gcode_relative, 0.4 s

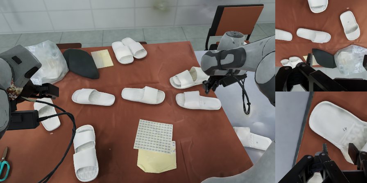R 612 -418 83, 1 0 -100, -36 93 0, 42. L 357 283 409, 49 1 -87, 0 100 1, 87. Camera -40 21 860, 66 -5 -75, -8 -100 0

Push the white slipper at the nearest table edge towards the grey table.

T1 G91 G1 X35.1 Y21.6 Z10.3 A0.1 B0.1 C-10.6 S42.1
